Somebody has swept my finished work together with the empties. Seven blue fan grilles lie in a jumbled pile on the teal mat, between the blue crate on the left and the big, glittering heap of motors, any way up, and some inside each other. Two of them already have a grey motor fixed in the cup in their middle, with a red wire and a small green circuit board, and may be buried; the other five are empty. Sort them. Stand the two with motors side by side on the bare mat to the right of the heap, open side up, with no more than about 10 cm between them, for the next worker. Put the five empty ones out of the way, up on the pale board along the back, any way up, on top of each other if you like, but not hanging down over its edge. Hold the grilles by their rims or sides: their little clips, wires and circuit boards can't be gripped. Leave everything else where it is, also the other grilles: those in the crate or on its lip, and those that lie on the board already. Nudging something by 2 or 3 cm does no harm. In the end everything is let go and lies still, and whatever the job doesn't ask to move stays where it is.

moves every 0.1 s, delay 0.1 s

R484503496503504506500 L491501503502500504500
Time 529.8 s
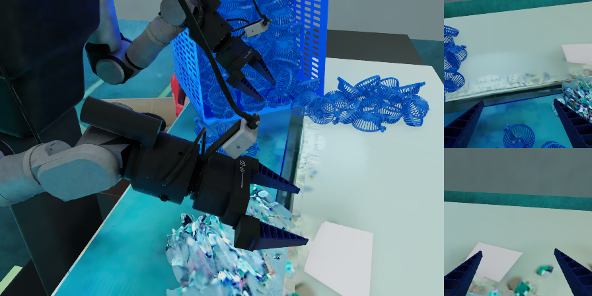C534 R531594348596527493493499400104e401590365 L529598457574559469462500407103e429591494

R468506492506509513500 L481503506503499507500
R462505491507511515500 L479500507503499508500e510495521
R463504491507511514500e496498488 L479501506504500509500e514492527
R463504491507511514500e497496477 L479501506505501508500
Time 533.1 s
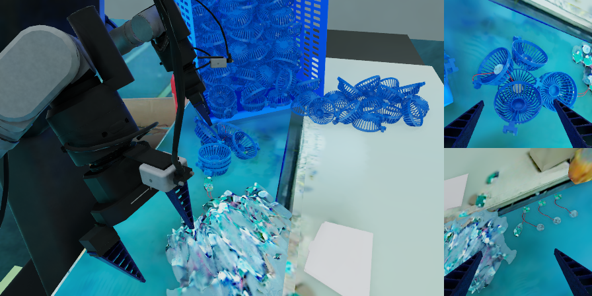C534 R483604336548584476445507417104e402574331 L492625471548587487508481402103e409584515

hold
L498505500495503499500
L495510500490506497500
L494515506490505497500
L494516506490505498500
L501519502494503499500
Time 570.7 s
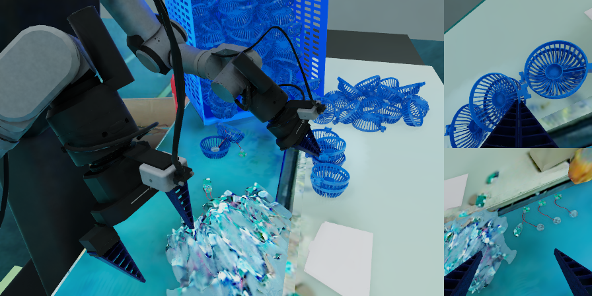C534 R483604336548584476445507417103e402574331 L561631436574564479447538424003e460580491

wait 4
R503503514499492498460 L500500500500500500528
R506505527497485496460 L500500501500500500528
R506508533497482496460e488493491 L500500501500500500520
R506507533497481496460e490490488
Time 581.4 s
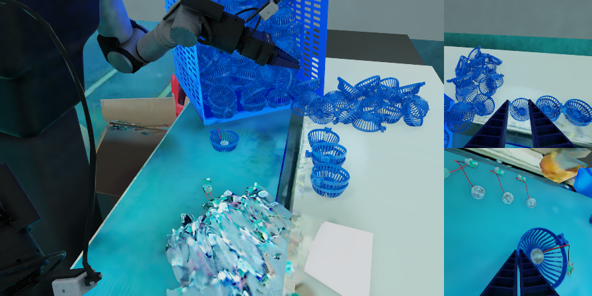C534 R454641309561564453475459412005e353569349 L548585469594533495495500400030e435587506

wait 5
R500504500500500501495
R500509499
R499511499501500502495
R499511500
R500506500501500501525
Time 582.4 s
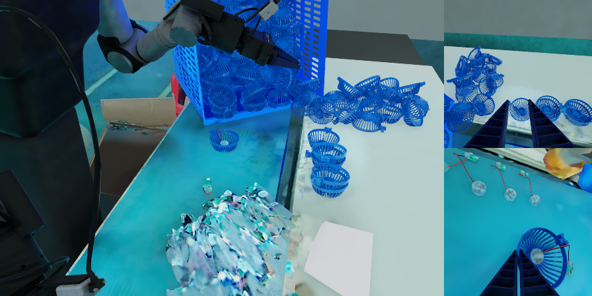C534 R454644309560565453475460412005e354570349 L548585469594533495495500400030e435587506

R499502500501500501525
R500500500500500500518
hold
hold
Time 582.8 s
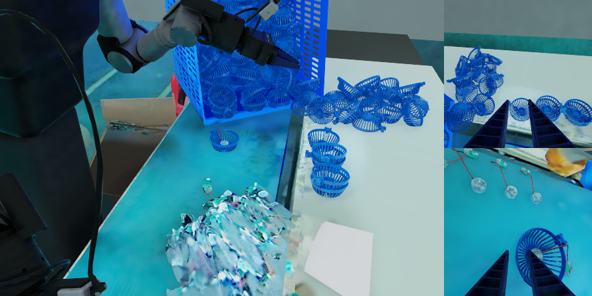C534 R455645309559566454475460412029e354570349 L548585469594533495495500400030e435587506

hold
hold
R490482507
R480463514
R483451513
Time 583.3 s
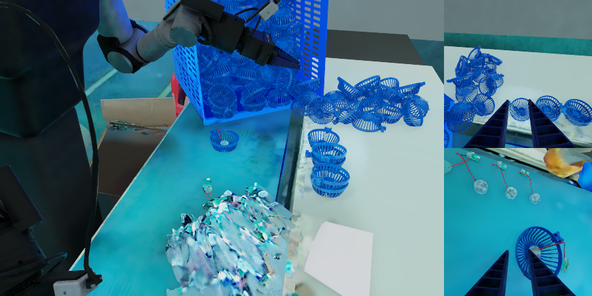C534 R452640311559566453475460412029e352568349 L548585469594533495495500400030e435587506

R489448510
R496467505
R499489501
hold
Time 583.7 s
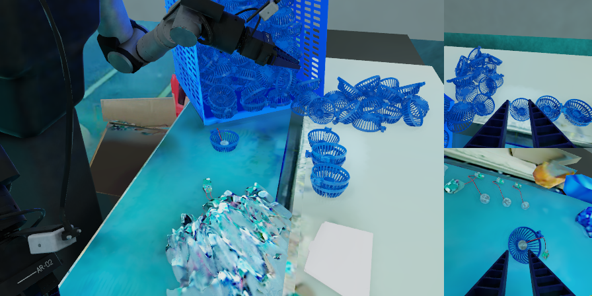C534 R448625314560565454475460412029e345559348 L548585469594533495495500400030e435587506

hold
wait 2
R507501523500492500500
R514504547500485500500
R517505559501481499500
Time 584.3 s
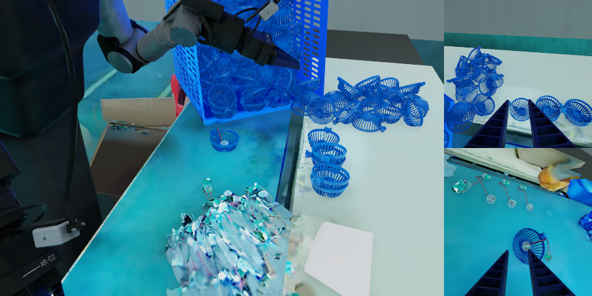C534 R450625320563565458482459411029e345559348 L548585469594533495495500400030e435587506

R517505559502481499500
R516505557501481500500
R518503556500480499500
R518502555501480499500
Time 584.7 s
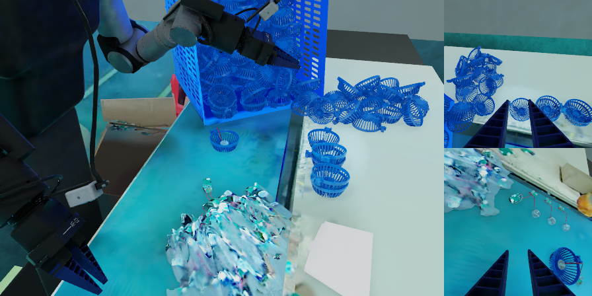C534 R456628344572566477507460409029e346560348 L548585469594533495495500400030e435587506

R516503554501480499500
R516503553501480499500e514511493
R515504552500480499500e518513492
R516503551500481499500
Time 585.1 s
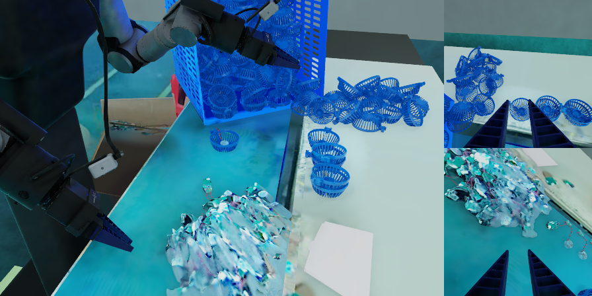C534 R462629366576565499533460414029e351564344 L548585469594533495495500400030e435587506

R515504551500480500500
R515504549500480500500
R515503549500480499500
R515503549500480499500
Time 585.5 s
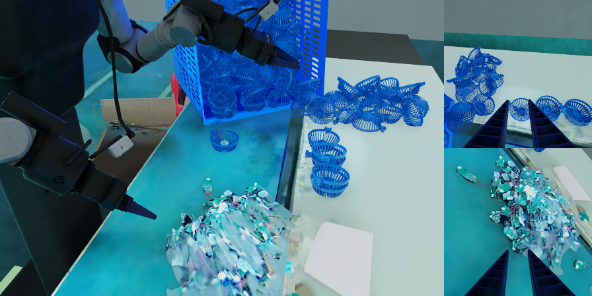C534 R468630387573565521556460427029e363570339 L548585469594533495495500400030e435587506

R514504548500480499500
R515504548500480499500
R515503549500480499500
R516502550500480499500
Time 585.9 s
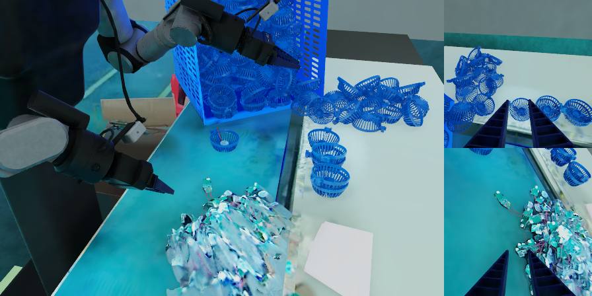C534 R473632407565564542574460446029e380575335 L548585469594533495495500400030e435587506

R516503550500480499500
R516504551500480499500
R516504552500480499500e555506514
R517503553500481499500e556503519
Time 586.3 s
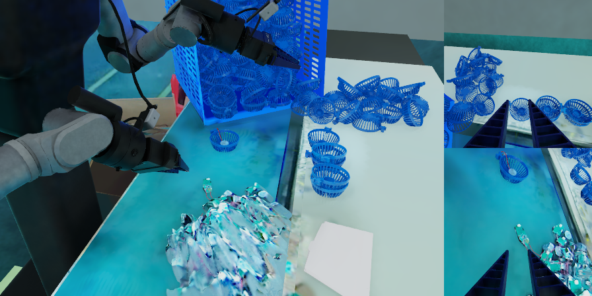C534 R478633428550563559587460470029e402578337 L548585469594533495495500400030e435587506

R518503553500481499500
R518504554499480499500
R518505554499481498500
R518504554500482498500
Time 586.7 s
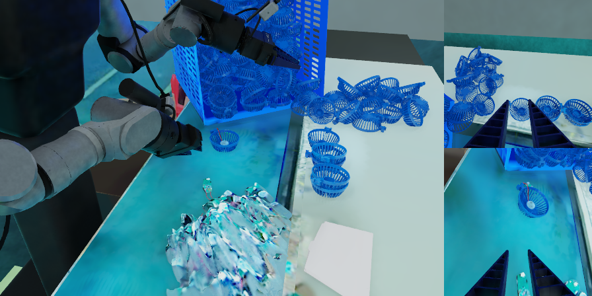C534 R484634451532563571591460495029e426577347 L548585469594533495495500400030e435587506

R518505553499482499500
R514504529499490499500
R508502507
R500504498
